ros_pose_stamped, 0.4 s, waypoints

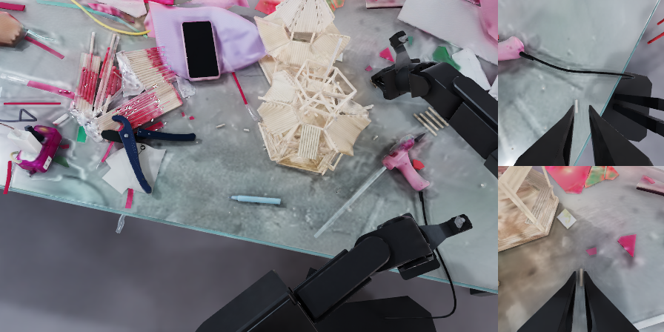R 685 -48 29, 64 26 -72, 38 -92 1, 12. L 259 2 33, 8 -50 -86, -97 -22 4, 22. Camera 152 368 699, 42 -9 -90, -10 -99 5
right_pose: {position: {x: 0.6846, y: -0.0482, z: 0.0295}, orientation: {x: -0.909, y: -0.181, z: -0.368, w: 0.069}}
right_gripper: {position: 0.0118}
left_pose: {position: {x: 0.2595, y: 0.0018, z: 0.0328}, orientation: {x: 0.757, y: -0.598, z: 0.195, w: 0.179}}
left_gripper: {position: 0.0221}

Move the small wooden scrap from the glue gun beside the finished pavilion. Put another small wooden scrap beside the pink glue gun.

right_pose: {position: {x: 0.6468, y: -0.0577, z: 0.0896}, orientation: {x: -0.897, y: -0.215, z: -0.376, w: 0.090}}
right_gripper: {position: 0.0353}
left_pose: {position: {x: 0.2954, y: 0.0826, z: 0.0950}, orientation: {x: 0.773, y: -0.570, z: 0.224, w: 0.167}}
left_gripper: {position: 0.0418}
